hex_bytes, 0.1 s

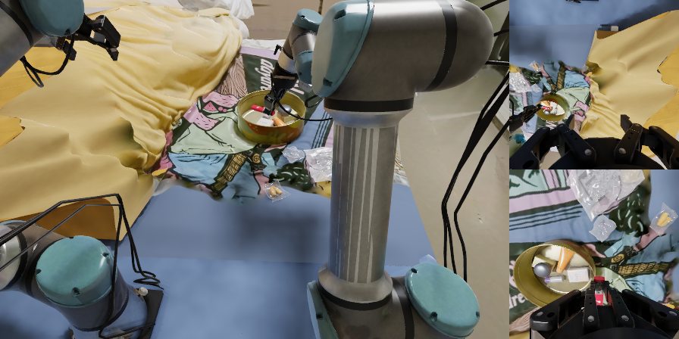R 47 590 924, -29 94 17, -50 0 -87, 21. L -338 312 692, 5 88 48, -100 2 7, 88. Camera 735, 0 68 73, 100 0 0

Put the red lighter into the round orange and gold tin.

7E97CD7E37C0800749FE7800800800800800800000
